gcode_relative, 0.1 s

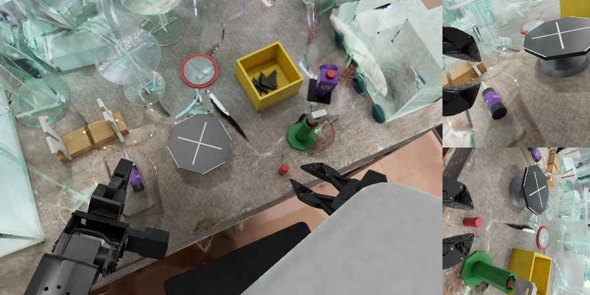R 267 -176 69, 74 36 -56, 44 -90 1, 35. L 426 177 86, 66 -33 -68, -46 54 -71, 31. Camera 171 56 836, 28 -12 -95, -38 -92 0

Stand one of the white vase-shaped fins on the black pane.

T1 G91 G1 X0.0 Y0.0 Z0.0 A0.0 B0.0 C0.0 S36.2
T2 G91 G1 X4.5 Y0.7 Z1.7 A-6.7 B-0.1 C4.7 S29.6
